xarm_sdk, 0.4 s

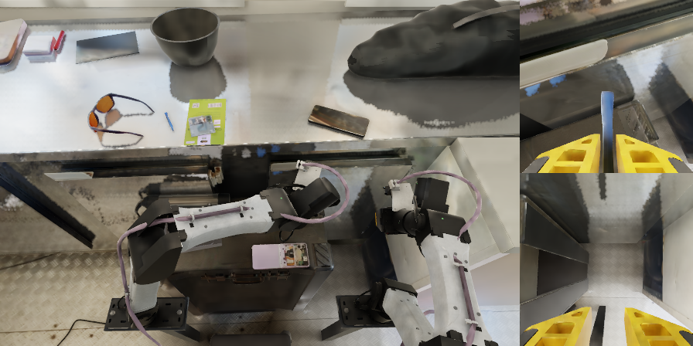R 214 -343 131, 50 2 -86, 4 -100 0, 21. L 285 -115 171, 75 -24 -61, -31 -95 0, 9. Camera -126 15 859, 56 -1 -83, -1 -100 1
right.set_servo_cartesian([214.0, -343.3, 131.2, -179.8, -30.2, 2.2])
right.set_gripper_position(187)
left.set_servo_cartesian([285.0, -114.7, 171.2, 179.9, -52.3, -17.9])
left.set_gripper_position(84)

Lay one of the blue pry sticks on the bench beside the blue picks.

right.set_servo_cartesian([214.0, -343.2, 131.3, -179.8, -30.2, 2.2])
right.set_gripper_position(185)
left.set_servo_cartesian([275.8, -122.8, 111.8, 181.7, -53.2, -9.7])
left.set_gripper_position(0)
